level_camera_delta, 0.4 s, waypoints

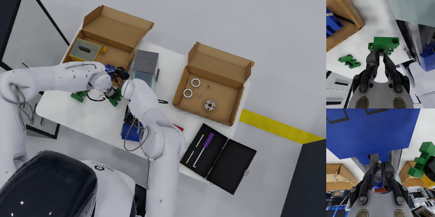R -109 1241 354, -5 100 7, -93 -7 35, 10. L -236 1228 385, 11 99 -4, 66 -10 -74, 10. Camera 1321, 1 97 25, 100 -1 0

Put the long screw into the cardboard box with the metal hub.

R500500500500500500490 L500500500500500500490
